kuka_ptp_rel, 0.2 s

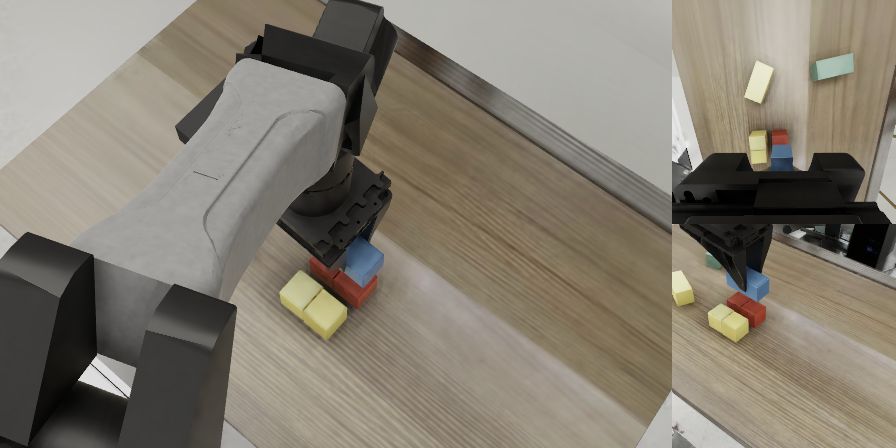R joints 20 93 67 -58 -4 -69, 283 72 76, 7 11 -99, 100 -3 7, 25. Camera 49 -107 750, 33 28 -90, 64 -77 0

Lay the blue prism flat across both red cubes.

PTP_REL {A1 0.30, A2 2.32, A3 -0.20, A4 0.59, A5 0.02, A6 0.27}
GRIP(0.0)
